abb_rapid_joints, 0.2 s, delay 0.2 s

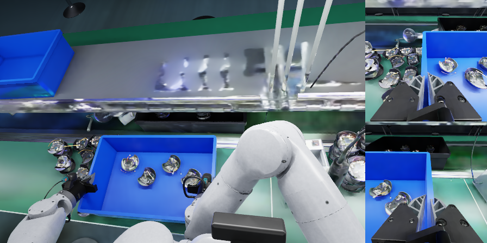R joints 19 -118 -34 -111 158 -59 -80, 287 125 130, 77 -2 -64, -1 -100 1, 5. L joints 32 29 16 -92 -87 -8 -26, 257 604 133, 77 1 -63, 2 -100 1, 4. Camera 7 0 987, 49 26 -83, 14 -97 -22
T_ROB_R: MoveAbsJ [19.4,-118.5,-34.0,-110.7,158.4,-58.6,-79.6], vmax, fine, tool0;
T_ROB_R: g_MoveTo 4.6;
T_ROB_L: MoveAbsJ [31.5,29.1,16.0,-91.6,-86.9,-8.5,-26.5], vmax, fine, tool0;
T_ROB_L: g_MoveTo 4.4;

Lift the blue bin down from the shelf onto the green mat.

T_ROB_R: MoveAbsJ [17.2,-118.5,-35.0,-109.8,155.8,-58.8,-80.6], vmax, fine, tool0;
T_ROB_R: g_MoveTo 0.0;
T_ROB_L: MoveAbsJ [31.4,27.9,17.3,-90.9,-86.9,-9.6,-25.9], vmax, fine, tool0;
T_ROB_L: g_MoveTo 0.0;
